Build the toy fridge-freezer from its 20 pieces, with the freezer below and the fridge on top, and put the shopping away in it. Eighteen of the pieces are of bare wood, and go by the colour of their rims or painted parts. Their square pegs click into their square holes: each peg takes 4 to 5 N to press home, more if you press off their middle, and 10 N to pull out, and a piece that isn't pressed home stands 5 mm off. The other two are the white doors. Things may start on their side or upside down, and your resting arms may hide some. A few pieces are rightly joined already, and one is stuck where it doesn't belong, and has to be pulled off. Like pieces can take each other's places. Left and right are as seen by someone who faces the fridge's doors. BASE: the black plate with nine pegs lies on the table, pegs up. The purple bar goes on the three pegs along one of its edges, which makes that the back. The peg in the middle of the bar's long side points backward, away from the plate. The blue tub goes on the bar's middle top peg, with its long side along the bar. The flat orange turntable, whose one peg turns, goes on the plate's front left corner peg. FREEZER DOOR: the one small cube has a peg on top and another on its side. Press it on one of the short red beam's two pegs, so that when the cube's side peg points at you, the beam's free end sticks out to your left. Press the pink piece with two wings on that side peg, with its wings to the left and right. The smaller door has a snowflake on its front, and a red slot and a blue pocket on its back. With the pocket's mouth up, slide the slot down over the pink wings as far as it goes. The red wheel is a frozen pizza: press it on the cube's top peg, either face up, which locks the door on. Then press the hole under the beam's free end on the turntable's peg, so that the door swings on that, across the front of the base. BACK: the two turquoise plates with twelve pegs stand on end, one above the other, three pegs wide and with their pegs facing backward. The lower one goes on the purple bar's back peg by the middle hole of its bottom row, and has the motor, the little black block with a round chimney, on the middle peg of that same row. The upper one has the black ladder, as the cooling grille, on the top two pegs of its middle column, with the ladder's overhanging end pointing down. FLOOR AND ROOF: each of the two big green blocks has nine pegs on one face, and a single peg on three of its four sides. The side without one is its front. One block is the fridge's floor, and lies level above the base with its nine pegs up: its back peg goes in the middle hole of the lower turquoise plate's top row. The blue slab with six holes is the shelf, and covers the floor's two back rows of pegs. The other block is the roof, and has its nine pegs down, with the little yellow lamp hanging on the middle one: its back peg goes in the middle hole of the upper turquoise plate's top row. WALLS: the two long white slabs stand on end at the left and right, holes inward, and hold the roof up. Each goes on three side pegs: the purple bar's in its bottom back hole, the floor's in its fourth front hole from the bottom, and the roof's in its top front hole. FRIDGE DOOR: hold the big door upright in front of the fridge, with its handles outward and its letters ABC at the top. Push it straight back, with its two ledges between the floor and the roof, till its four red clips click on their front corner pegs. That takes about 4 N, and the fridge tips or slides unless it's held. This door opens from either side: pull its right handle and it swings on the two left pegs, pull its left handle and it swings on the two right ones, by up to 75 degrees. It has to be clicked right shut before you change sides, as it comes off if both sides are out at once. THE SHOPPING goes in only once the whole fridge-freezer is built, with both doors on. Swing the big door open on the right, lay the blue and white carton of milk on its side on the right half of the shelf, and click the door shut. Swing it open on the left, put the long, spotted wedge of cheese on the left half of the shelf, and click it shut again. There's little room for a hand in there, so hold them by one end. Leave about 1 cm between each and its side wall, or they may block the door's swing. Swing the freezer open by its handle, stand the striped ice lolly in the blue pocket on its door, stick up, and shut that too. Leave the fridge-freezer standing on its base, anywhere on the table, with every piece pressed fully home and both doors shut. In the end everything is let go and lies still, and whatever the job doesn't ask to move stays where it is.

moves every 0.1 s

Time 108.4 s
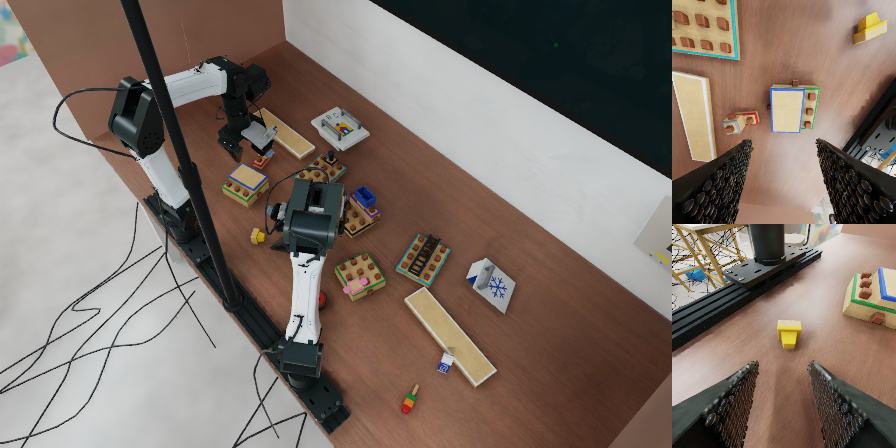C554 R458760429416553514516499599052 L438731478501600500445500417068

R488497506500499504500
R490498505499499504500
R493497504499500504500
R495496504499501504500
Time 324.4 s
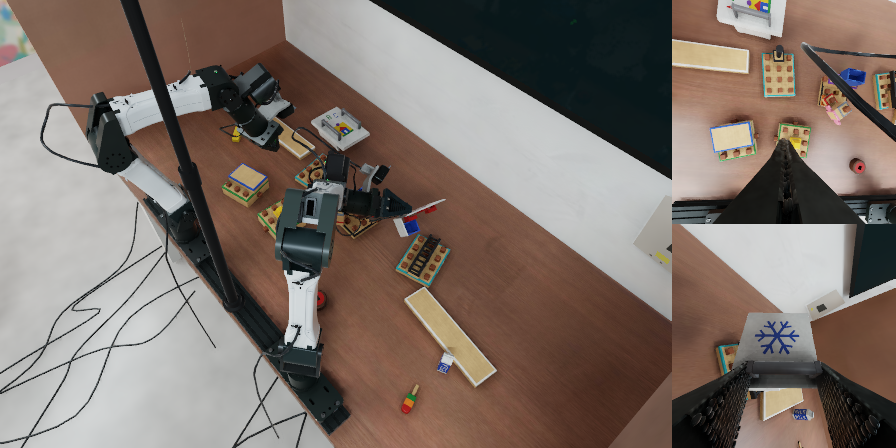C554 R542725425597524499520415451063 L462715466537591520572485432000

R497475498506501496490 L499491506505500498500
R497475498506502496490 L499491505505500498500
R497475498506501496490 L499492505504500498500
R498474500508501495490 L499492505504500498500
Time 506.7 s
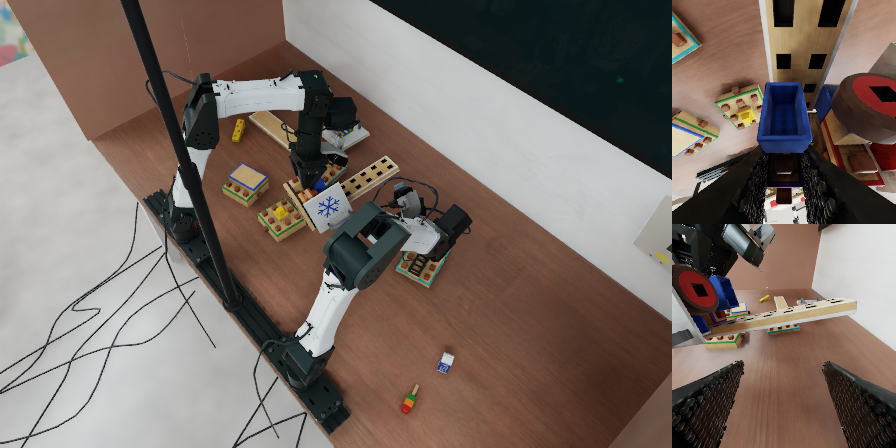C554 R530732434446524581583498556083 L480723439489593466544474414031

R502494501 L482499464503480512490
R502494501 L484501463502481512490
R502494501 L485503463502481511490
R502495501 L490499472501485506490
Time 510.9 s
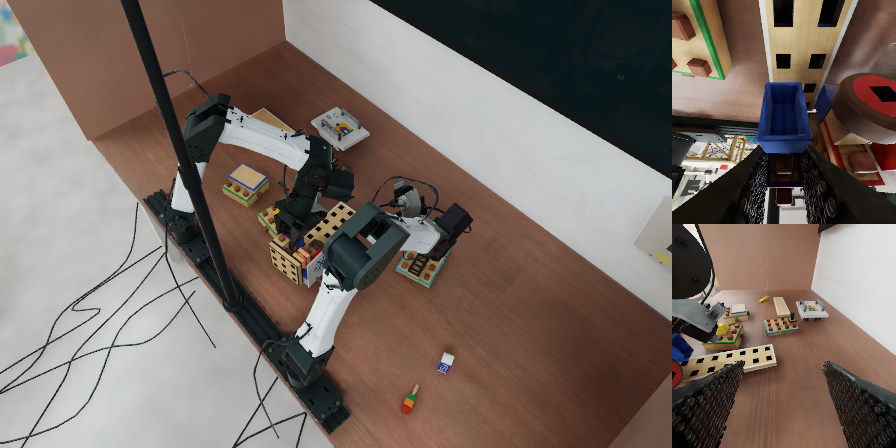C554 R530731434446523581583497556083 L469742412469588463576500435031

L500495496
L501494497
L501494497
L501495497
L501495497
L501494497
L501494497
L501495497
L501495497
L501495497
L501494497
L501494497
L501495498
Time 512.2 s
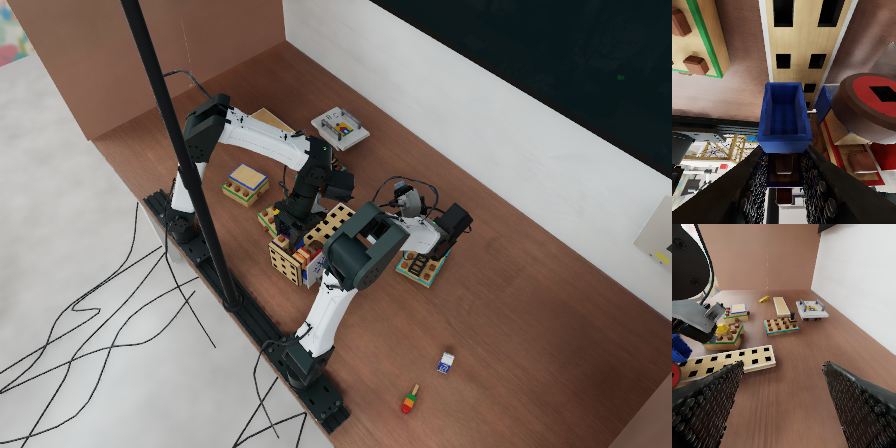C554 R530731434446523581583497556083 L469742411469587462577499436031

L501495498
L501495499
L501495499
L501495498
L501495499
L501495499
L501495499
L501495499
L501495498
L501495499
L501495499
L501495499
L501495499
L501495499
L501495499
L501496499
L501496500
L500498500
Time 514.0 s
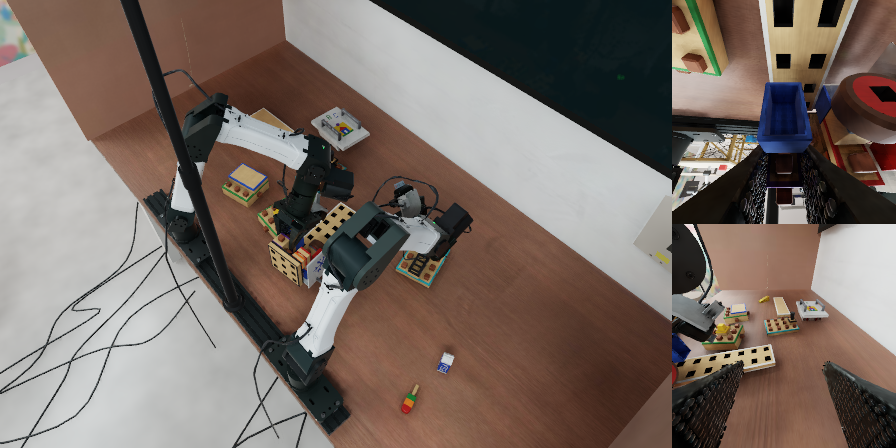C554 R530731434446523581583497556083 L470741411470588462577498436031

hold
hold
L501504501
L501508503
L501509503
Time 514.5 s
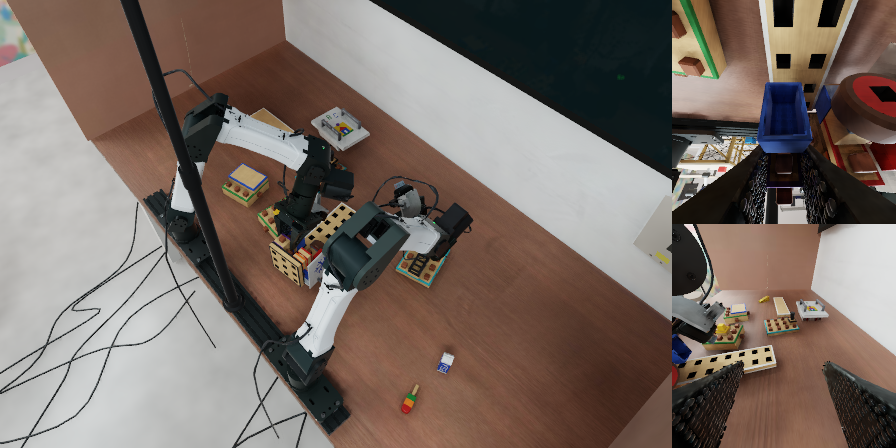C554 R530731434446523581583497556083 L470742411471588462577497436031

L499510503
L499511503
L498512503
L498510503500500503490
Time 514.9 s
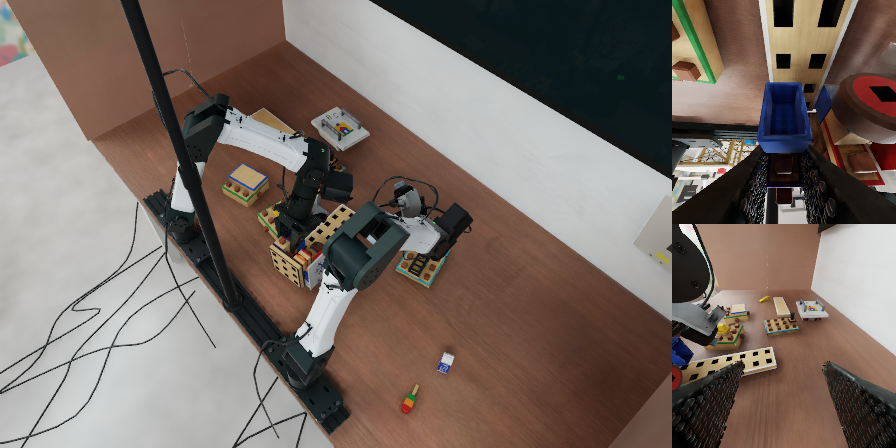C554 R530731434446523581583497556083 L470744411472588462577497436031

L499511502
L499512502
L500512503500500502490
L499511503500500502490
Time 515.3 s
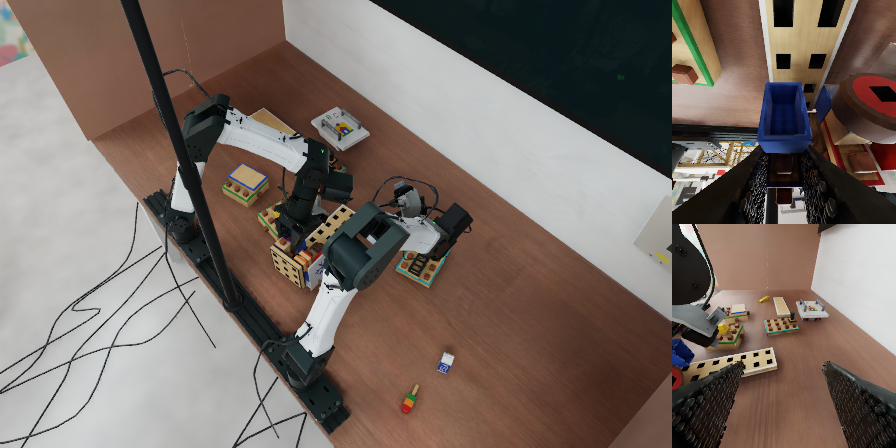C554 R530731434446523581583497556083 L470744411473588462577496436031

L498509503
L498508503
L499508502
L499508502
L499508503
L499508503
L499508503
L499508503
L499508503
L498508502
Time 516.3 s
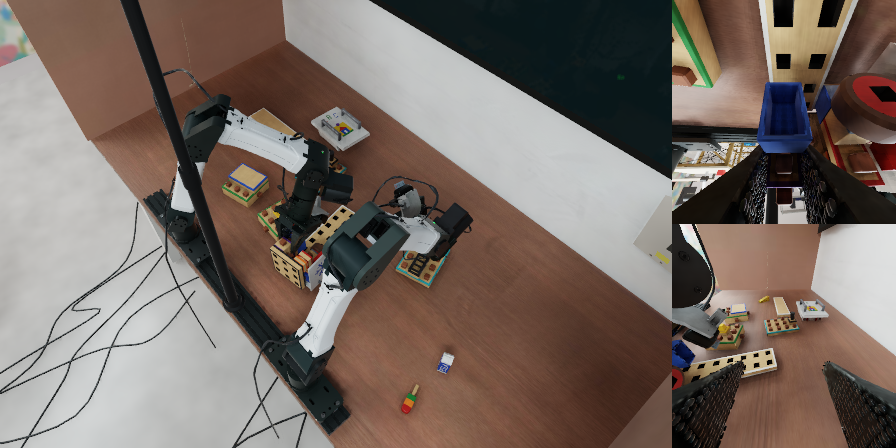C554 R530731434446523581583497556083 L470745411472588462577496436031

L498507502
L499504502
L500502502
L500502502
L500502502
L500502502
L500502502
L500502502
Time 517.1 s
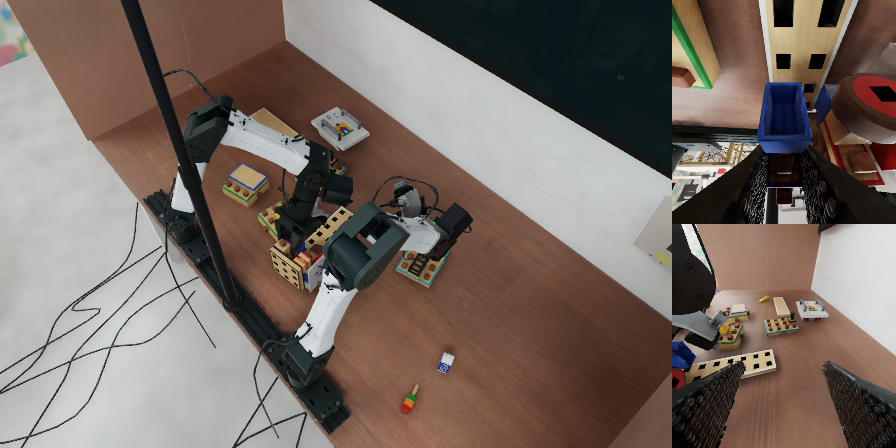C554 R530731434446523581583497556083 L470746411471588462577497436031

L500502502
hold
hold
hold
L500500501500500500516
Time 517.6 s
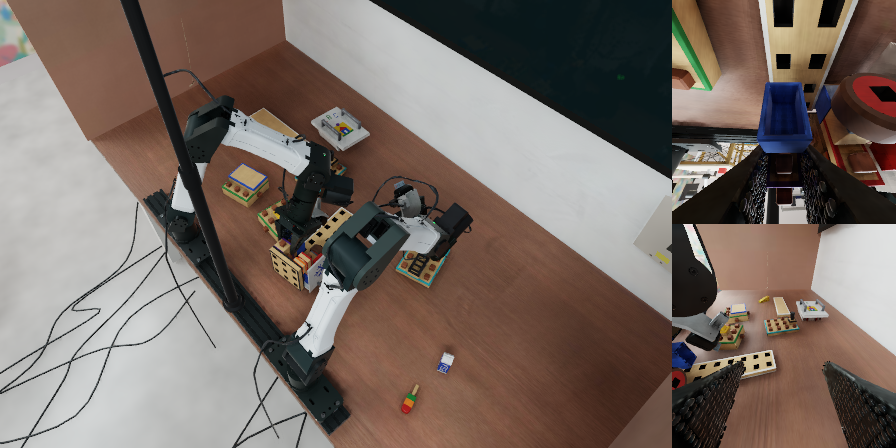C554 R530731434446523581583497556083 L470747411471588462576497435032

L500500500500500500516
L500500500501500500513
hold
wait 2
L504488503502500499500
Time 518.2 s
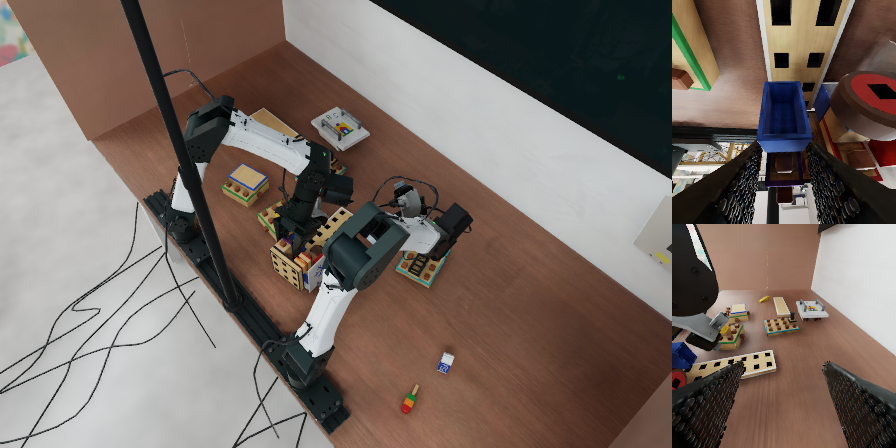C554 R530731434446523581583497556083 L470746411471587461576497435046

L507476505502500497500
L508470509502498496500
L507470513503496496500
L497479521506489497505
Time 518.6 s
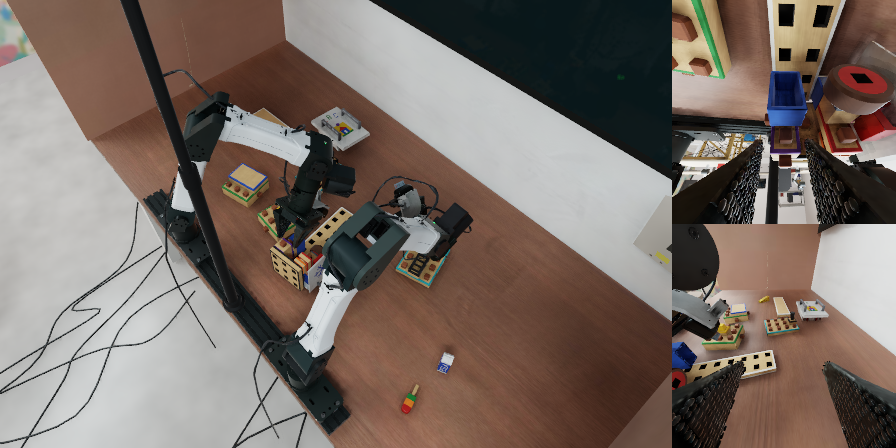C554 R530731434446523581583497556083 L471739413471587460578497438047

L491489527508484498505
L484496532510479500508
L482501533511476502506
L482502533511475503508
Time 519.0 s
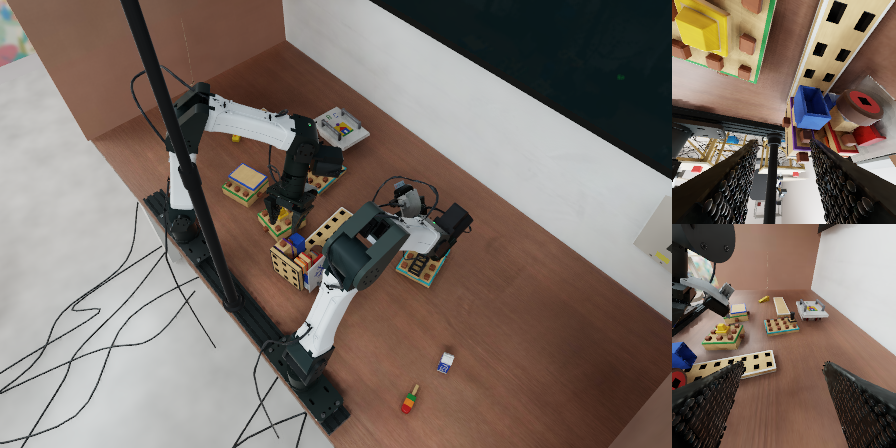C554 R530731434446523581583497556083 L467738422480590461589500455057

L482501532511474503506
L482502532512474503508
L482502532512474503505
L481502533512474503508
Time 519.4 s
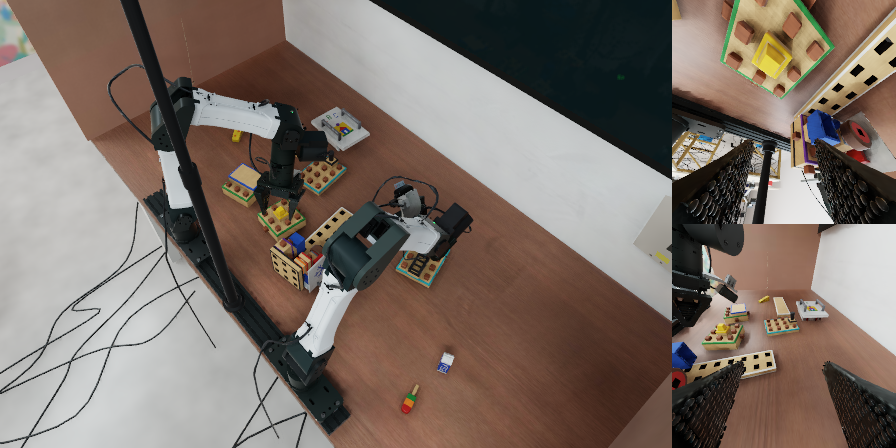C554 R530731434446523581583497556083 L462738432489593464598504479066

L481502533512474503506
L481502533512474503508
L481502533511475504505
L481503533511474504508
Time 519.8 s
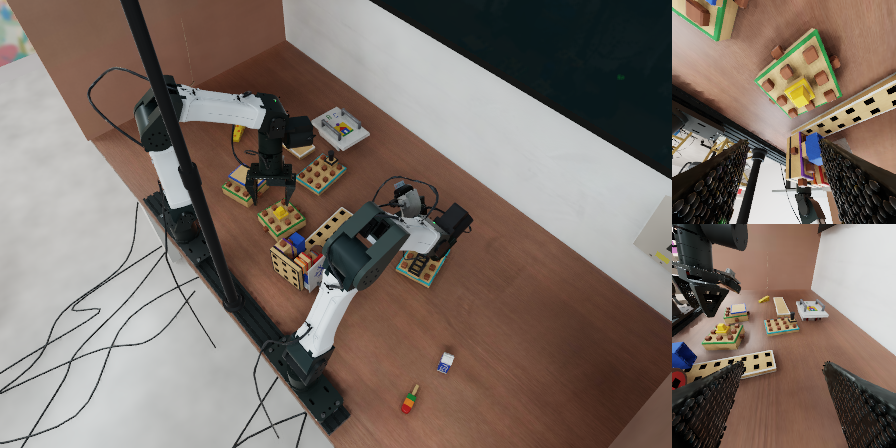C554 R530731434446523581583497556083 L458739442496595470600506506076

L481503533512474504506
L480503532512474504506
L479502532512474504500
L479502533511474504500
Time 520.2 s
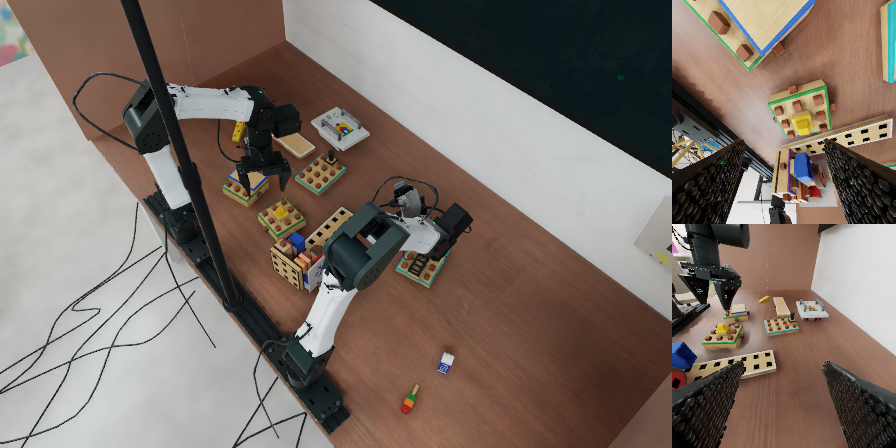C554 R530731434446523581583497556083 L453739452501598478594506532083

L479502533511474504500
L479503532511474504500
L479503531511474504500
L478502531511474504500
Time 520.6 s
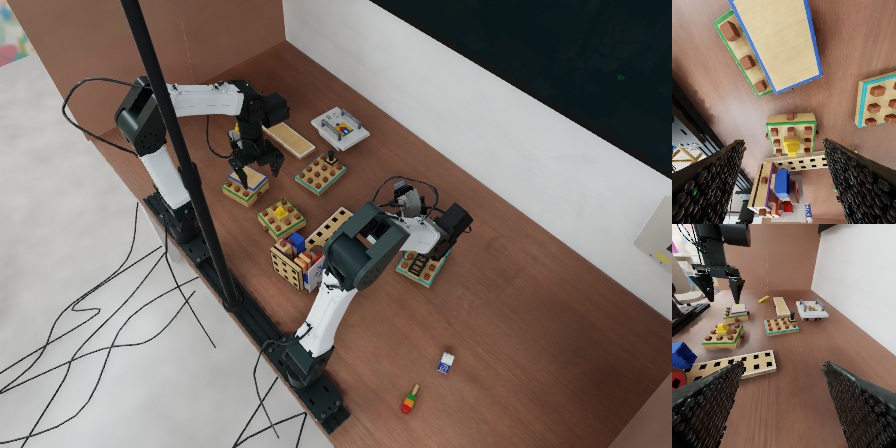C554 R530731434446523581583497556083 L449740462504599487583504556083

L478502532511474504500
L478502530510475505500
L480503526509477505500
L482503521508480504500
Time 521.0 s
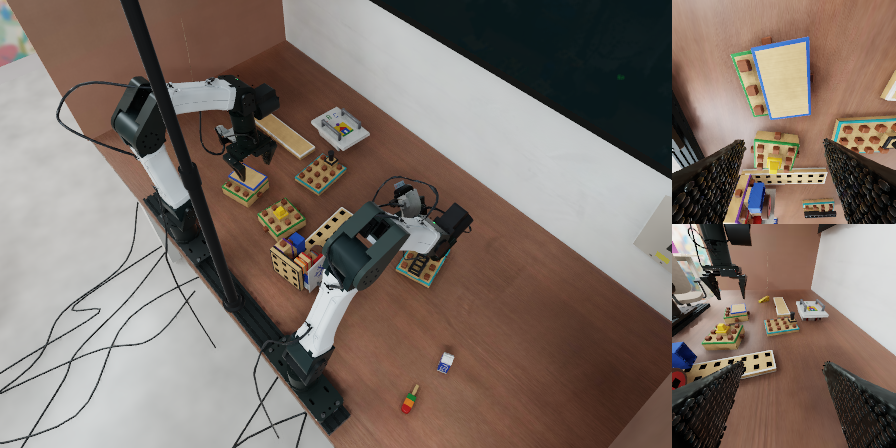C554 R530731434446523581583497556083 L444741472504600496568500574083

L487502513506487504500
L489506508504491504500
L491509506504493503500
L491511505503494503500
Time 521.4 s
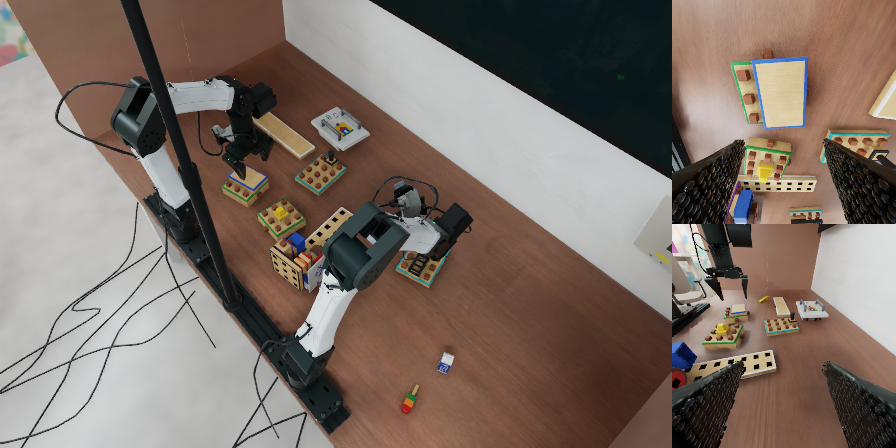C554 R530731434446523581583497556083 L443742474504600499562498578083

L491511503502495504500
L492511503502495504500
L491512503501495504500
L491513503501495505500
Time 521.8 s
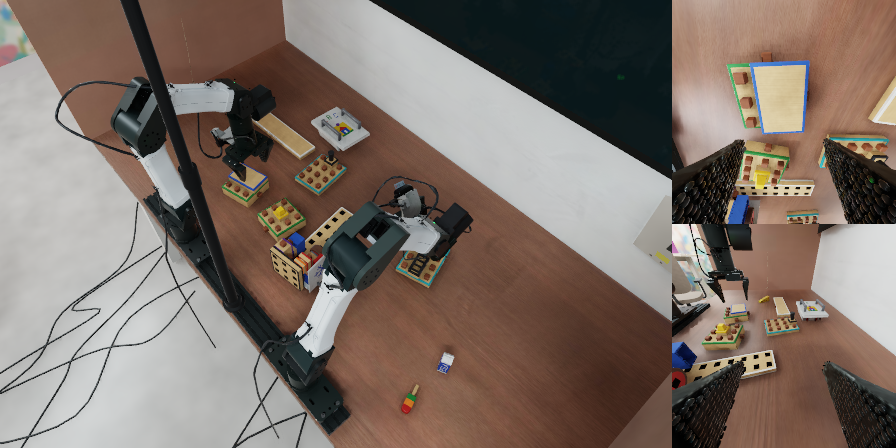C554 R530731434446523581583497556083 L442744475504600500560497580083

L491511502501496505500
L492508501501496504500
L492506501501497504500
L493505501501497504500
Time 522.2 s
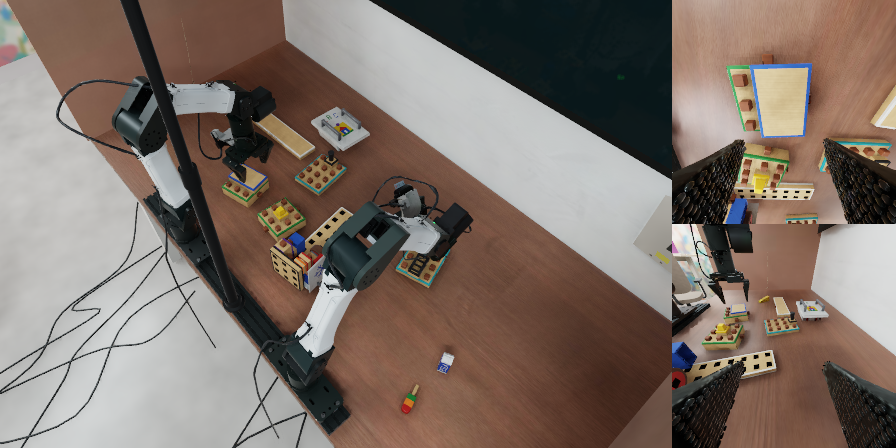C554 R530731434446523581583497556083 L442745475503600500559498581083

L493505501501497504500
L493505501501497504500
L493505501501497504500
L493505501501497504500
L494504501501498503500
L496503501
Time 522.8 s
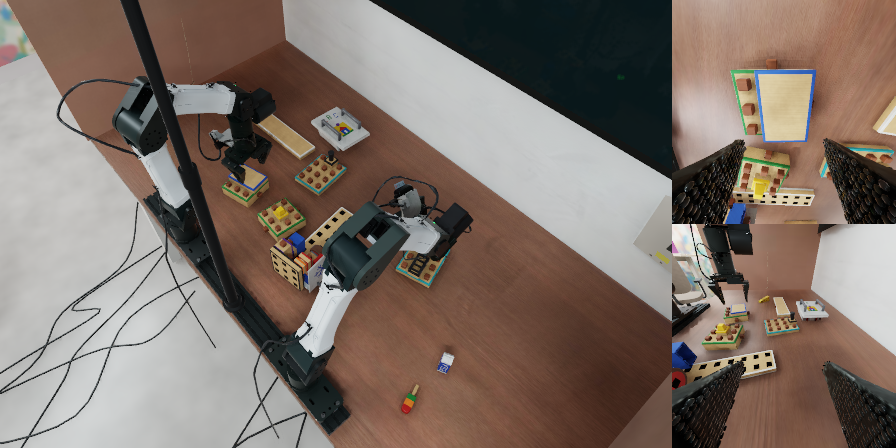C554 R530731434446523581583497556083 L441746475501600501558499582083

L498501501
hold
hold
hold
L498507502
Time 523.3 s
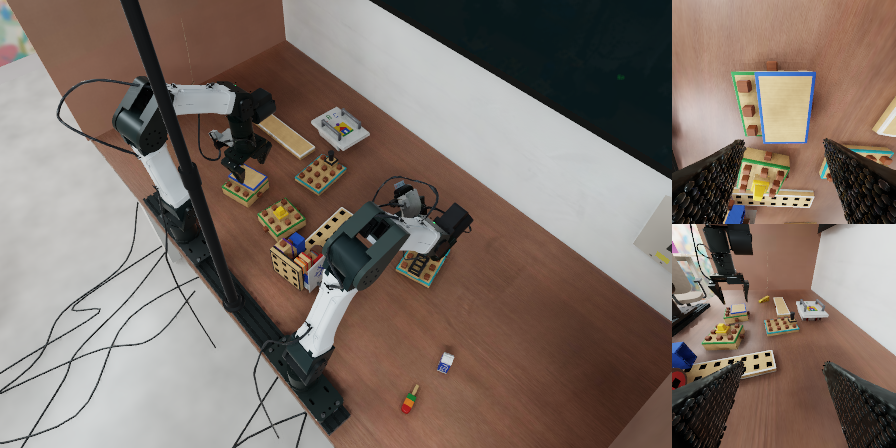C554 R530731434446523581583497556083 L440747476500600501557499582083

L497513504500499501500
L497516503
L498515501
L499510499
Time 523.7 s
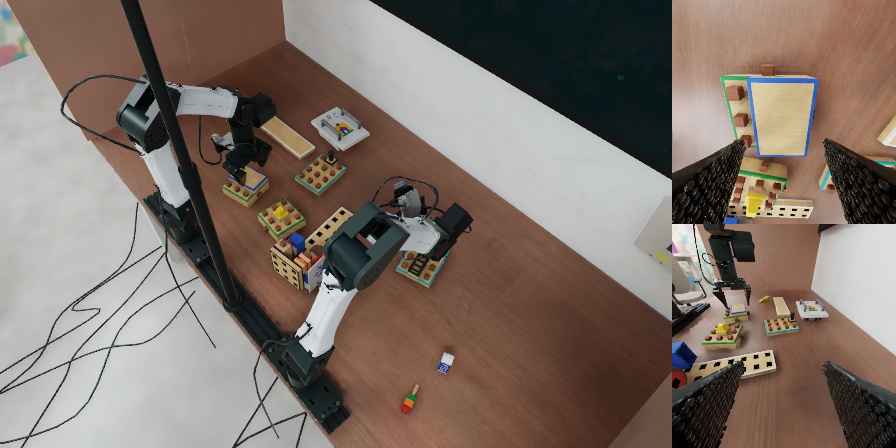C554 R530731434446523581583497556083 L440752477500600501556499583083

L499508499
L499508500
L499508500
L499508499
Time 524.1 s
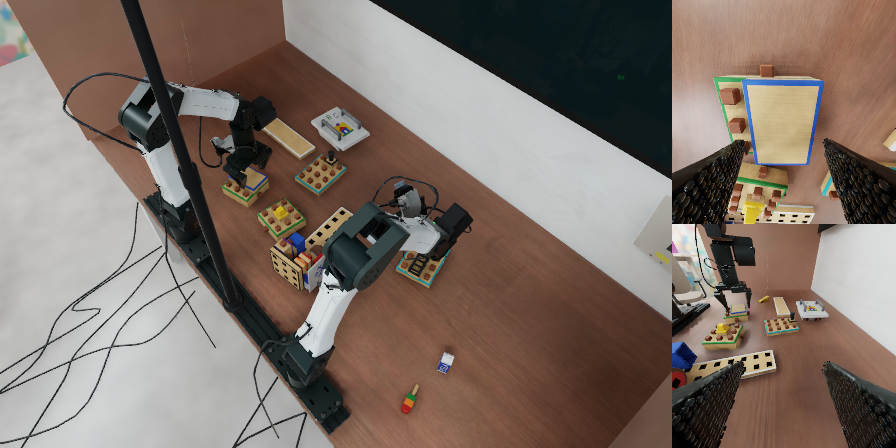C554 R530731434446523581583497556083 L440754477500600501556499583083

L499507499
L499506499
L499504499
L500502500
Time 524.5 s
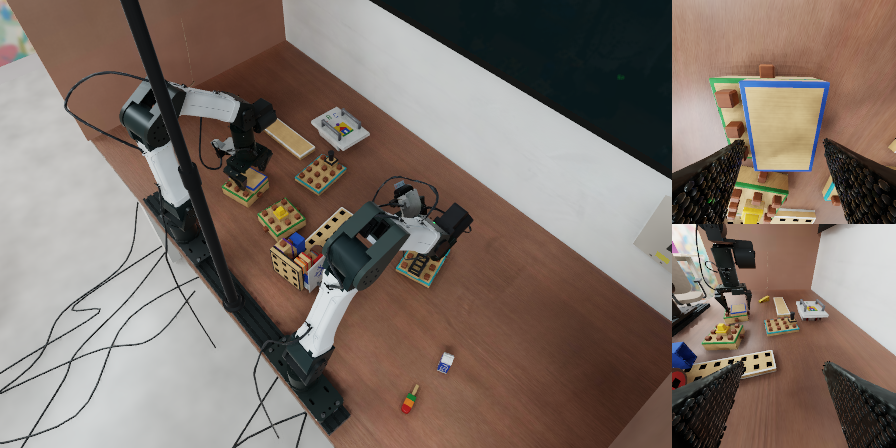C554 R530731434446523581583497556083 L440756477500600501556499583083

hold
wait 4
L501501499500501500460
L501501498500501500460
L501500498500501500460
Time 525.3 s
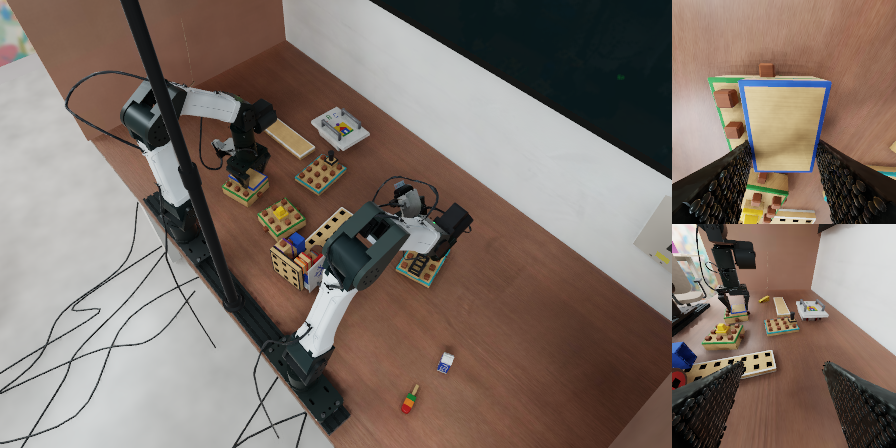C554 R530731434446523581583497556083 L440756477500600501556499583063

L501500498500501500460
L501500498500501500460
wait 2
R495499497498502493496 L502487502502501499490
R489497494497504487500 L504474505503500498490
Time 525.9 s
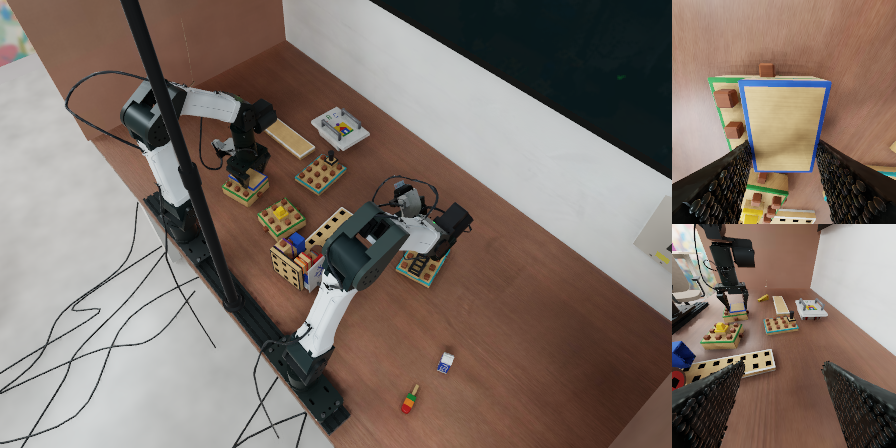C554 R530731434448526582583495555081 L439756476499600500556501583063

R485494490496506482492 L510464507504504496490
R486494489495508479494 L518456511506508492490
R486498490493509479493 L529457515508514488490
R487501490492509479495 L534462512507520486490
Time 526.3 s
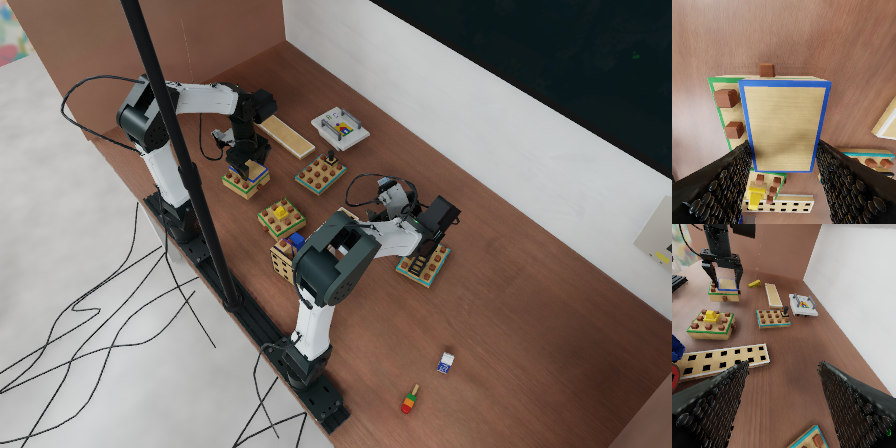C554 R527725431462537585584475549072 L442748478501600503561497579063

R489503490492510479493 L537468508506524485490
R491503490493510478495 L538471506505526485490
R492504490493511478493 L538472506506527485490
R493504489493511477495 L540472507507527484490
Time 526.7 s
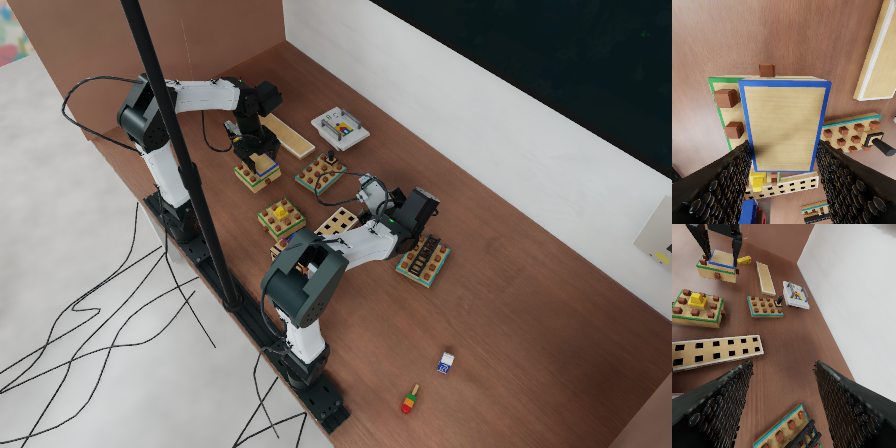C554 R523720429480547586579457543063 L450744480512599504577488563063

R494504489493511477493 L540473506507527484490
R496504488493512477495 L540473505507528485490
R497504488493512477492 L540473505508528485490
R498504488492512477494 L540474504509528485490
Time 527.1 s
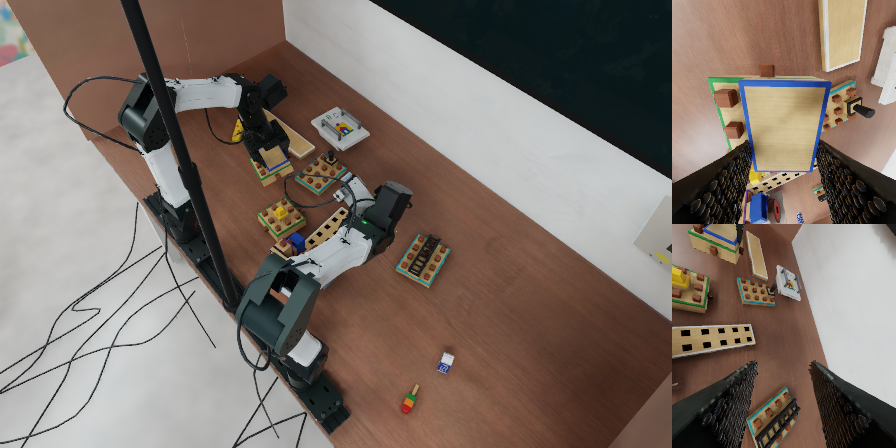C554 R520717426497552585572442538055 L458740481523597505586477545063

R499504488492512477493 L539474503509528485490
R499505487492513477500 L539474502509527485490
R499506485491513477500 L540473502509527485490
R500506484491514477500 L539473500510527485490
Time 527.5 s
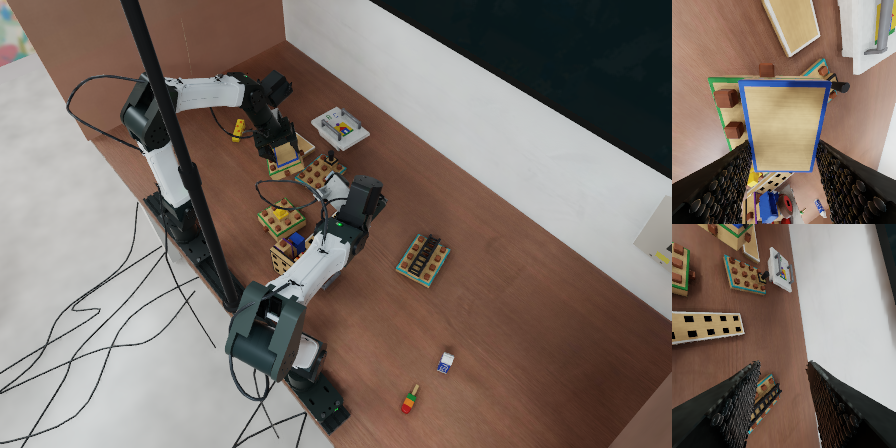C554 R516711425519552583556425534048 L467737482535593506592464518063

R502506484491514476500 L539472499511528485490
R503506483491514476500 L538471499511528485490
R509514491491513480500 L539471498512528485490
R514521498491512483500 L539470498512527485490
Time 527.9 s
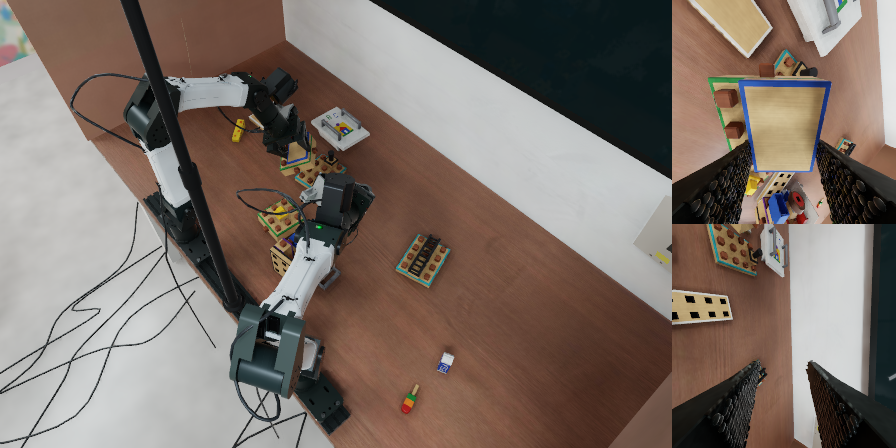C554 R515708423537548579541415532048 L475734482545589505589455493063

R514523499492509489500 L538470496513527485490
R509524496492506494500 L537469496513527484490
R505519495494504497500 L536469495513527484490
R502517497496503498500 L536469494513527484490
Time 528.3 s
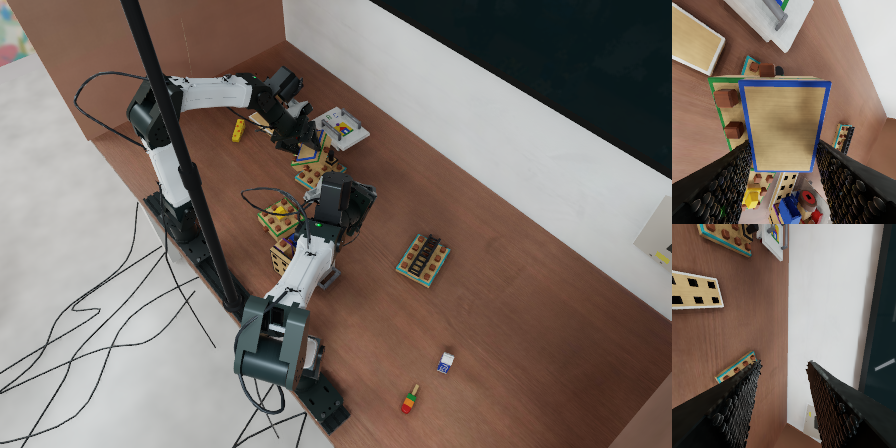C554 R518710423545548575538413533048 L482732481554584503580449469063

R500517497496502499500 L537468493514527484490
R499517498496501499500 L536468492515527483490
R499517498496501500500 L528470493511521486490
R499517498496501500500 L525471492510519487490
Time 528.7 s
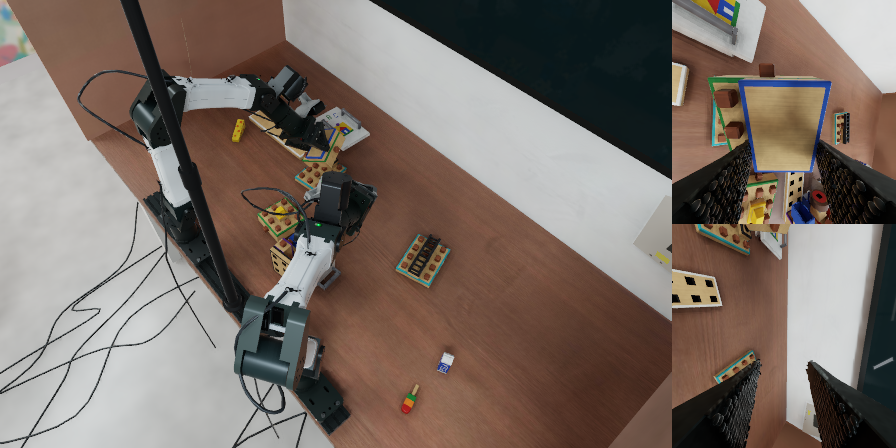C554 R518710423546548575537413533048 L488730481561579501568447450063

R499517498496501500500 L525472493510518487490
R499517497496501500500 L527471493510518487490
R499517498496501500500 L522473493508515489490
R499517498496501500500 L521473493507514489490
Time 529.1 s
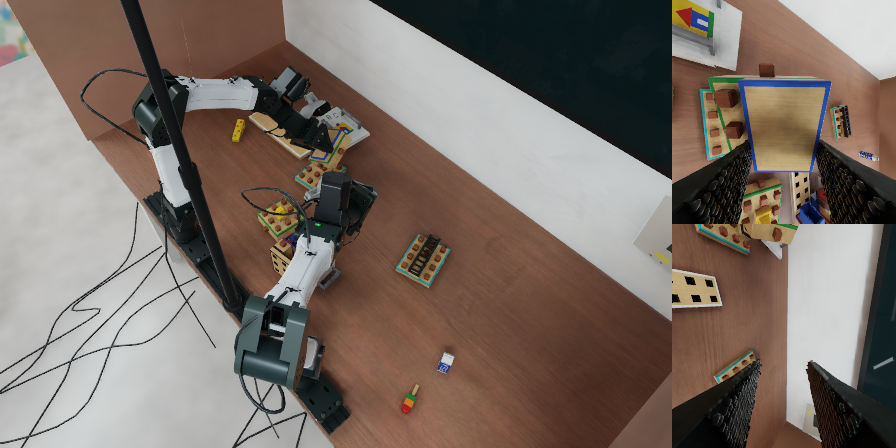C554 R518710423546548575537413533048 L492729479565576498559448438063

R498517498496501500500 L521471494508513488490
R498517498496501500500 L522471494508514488490
R499517498496501500500 L522471493508514488490
R499517497496501500500 L521472493507514488490
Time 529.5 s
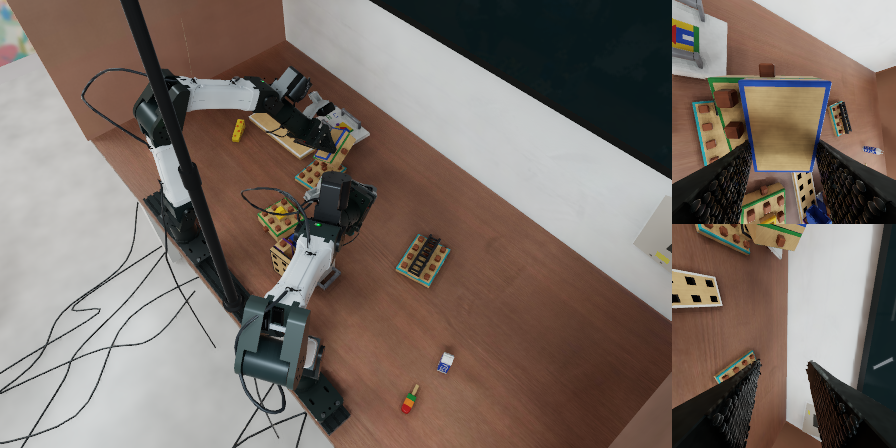C554 R518710423546548575537413533048 L494728479567574497552449431063

R499517497496501500500 L519472494506511489490
R499517497496501500500 L516473494504509490490
R499517497496501500500 L514474495503507491490
R499517497496501500500 L514474495503507492490
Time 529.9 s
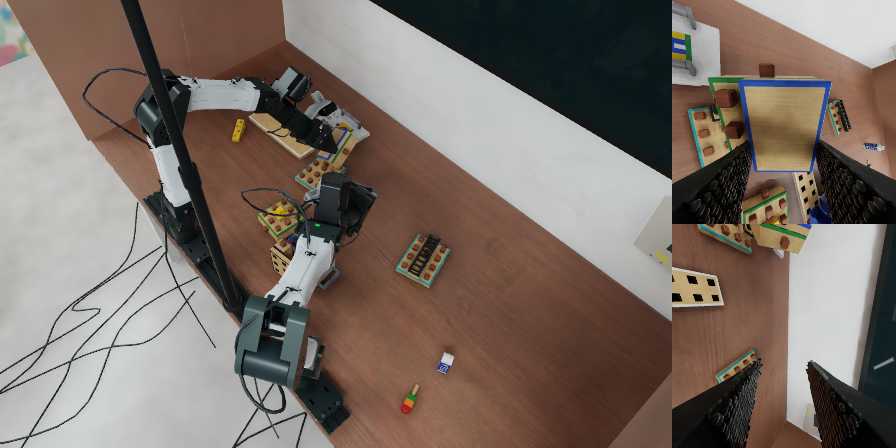C554 R518712423546549574537414534048 L495728479569572496548450428063

R499514498497500500500 L513475495503506492490
R500508499 L513475496503506492490
R500503500 L513475496503506492490
L513475496502506492490
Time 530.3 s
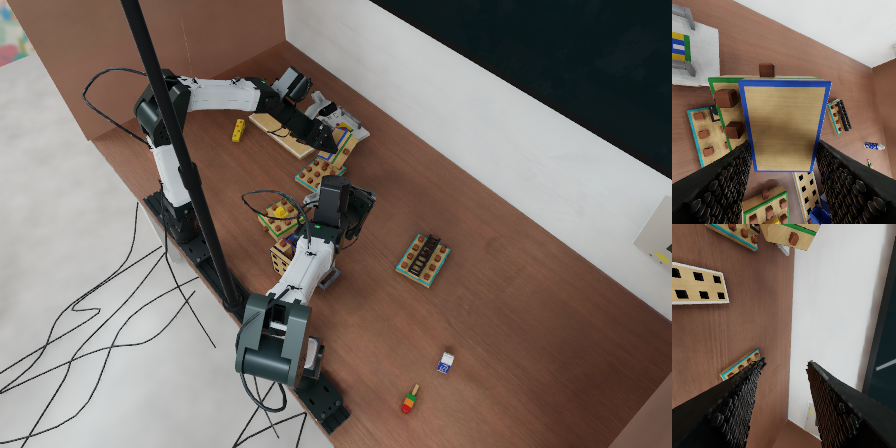C554 R518714423546550573537414535048 L495728478569572496547450427063

L513475496502506492490
L513474496502506492490
L513474496502506492490
L513474496502505492490
L513474496502505492490
L513474496502505492490
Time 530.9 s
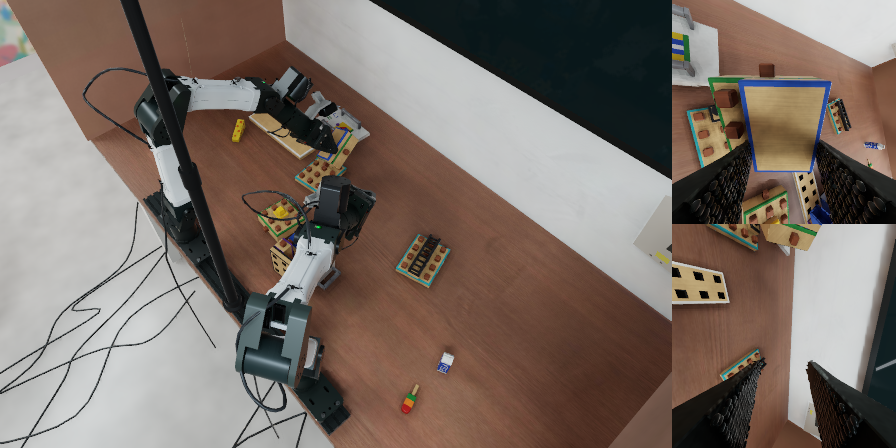C554 R518714423546550573537414536048 L495728478569572496547450427063

L513474496502505492490
L513474496502505492490
L511478497502505493490
L506484497502504495490
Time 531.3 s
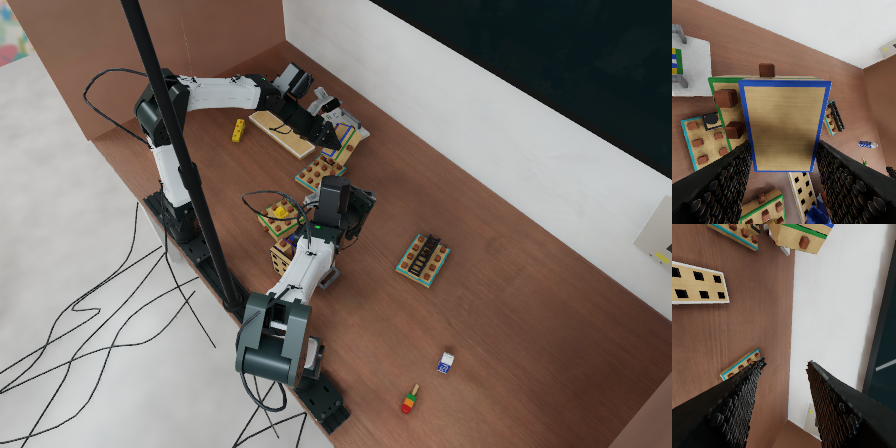C554 R518714423546550573537414536048 L498724478572569494543449426063

L503490498501502497490
L502493499501501498490
L502493499
L502493499
L501493500
L501493500
L501493500
L507491498506506495490
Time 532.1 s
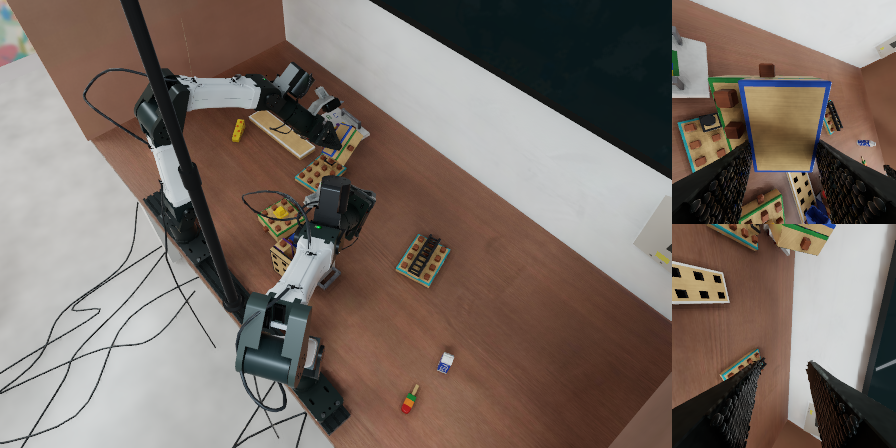C554 R518714423546550573537414536048 L498723477573569493542449425063

L513489495510512492490
L516490491513517490490
L515494488514519490490
L514499487514519491490
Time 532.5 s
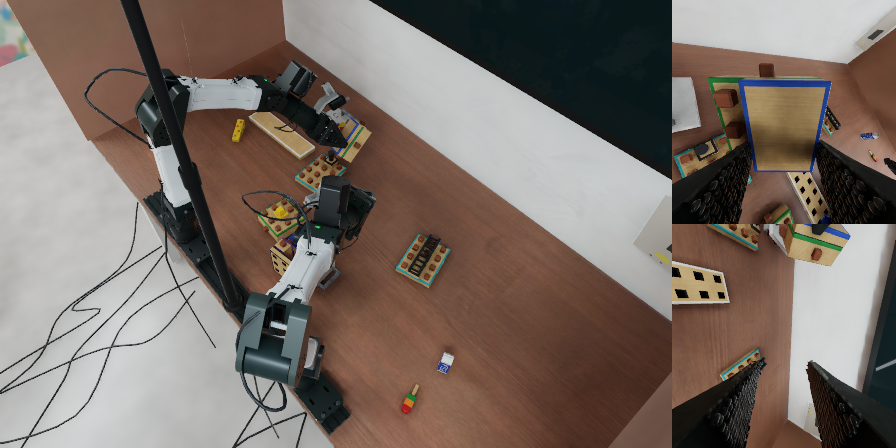C554 R518714423546550573537414536048 L503719476579561492526455415063

L512504486513519492490
L511508485513519492490
L511508485514519492490
L509510483514519493490
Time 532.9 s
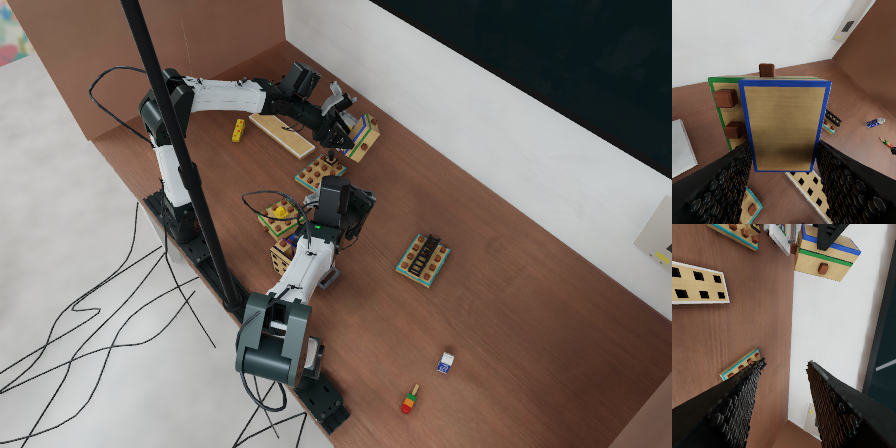C554 R518714423546550573537414536048 L509716474584552487505469405063

L508512482514519493490
L508512483514518492490
L507512483514518492490
L506513482514517492490
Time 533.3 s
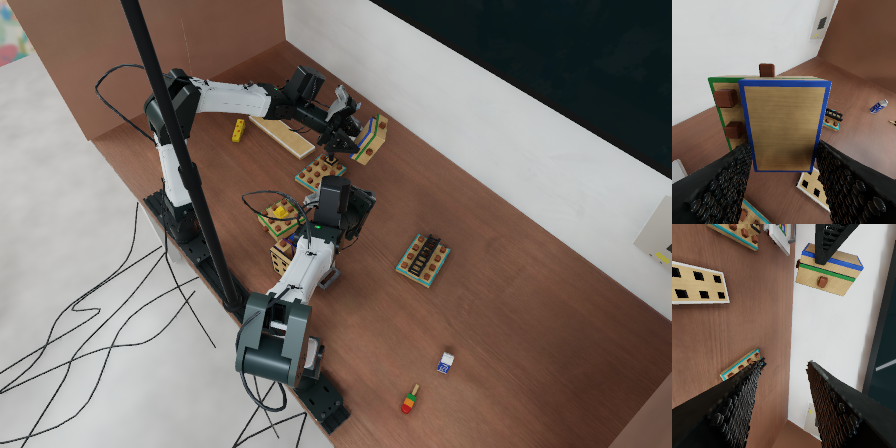C554 R518714423546550573537414536048 L514714470587544479483489402063

L506513482515517491490
L505514481515517491490
L504515481515517492490
L504515481514516491490
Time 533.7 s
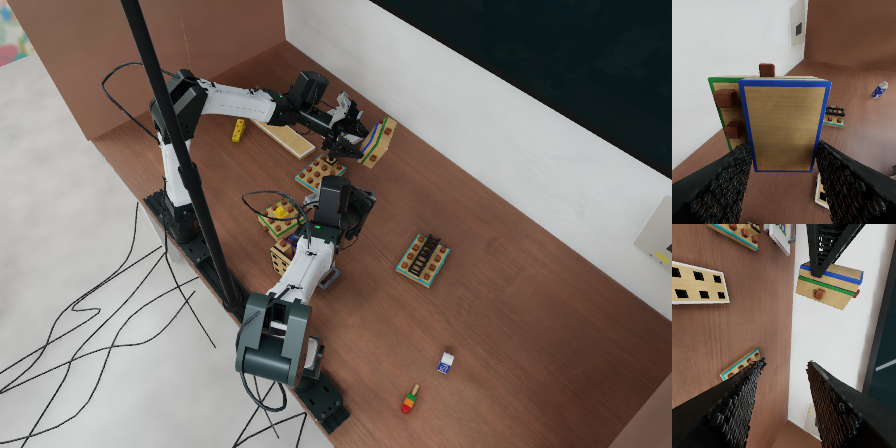C554 R518714423546550573537414536048 L518713466589537472467510406063

L504515481515516491490
L502516481515515491490
L501517481515515491490
L501517481515515490490
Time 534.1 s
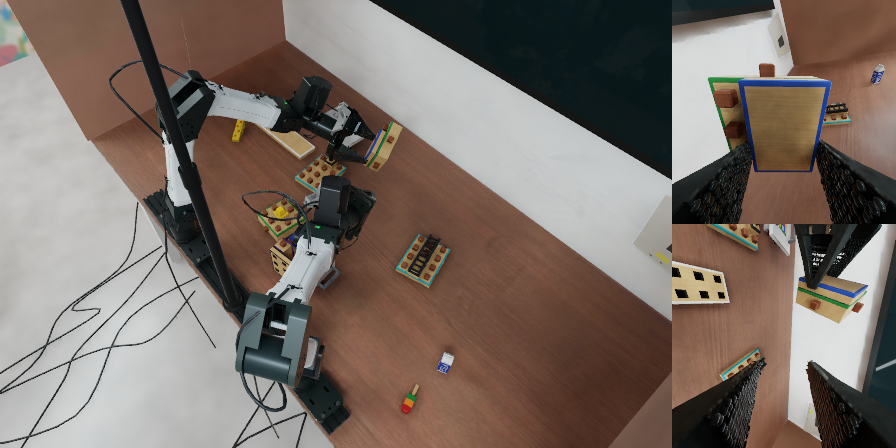C554 R518714423546550573537414536048 L521713462589530465456532416063

L501518481515515490490
L500519480514515490490
L499520480514514490490
L498521480514514489490
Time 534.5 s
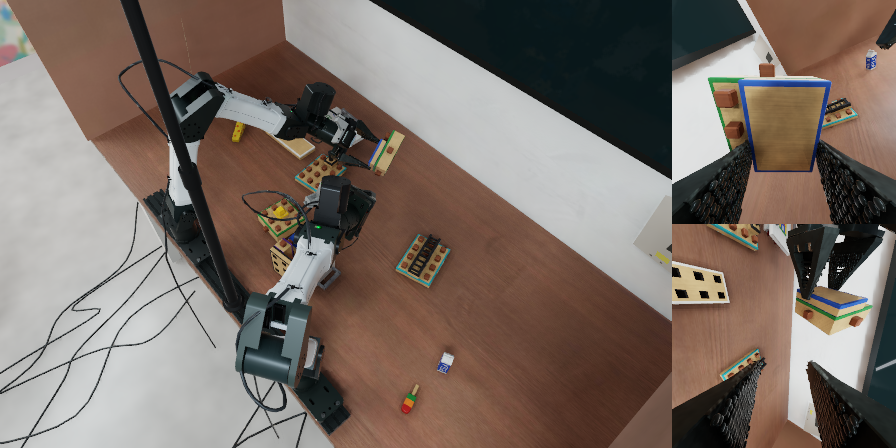C554 R518714423546550573537414536048 L524714458588523457452554430063

L498521480514513489490
L497523480514513490490
L496524480514512490490
L496525480515512489490
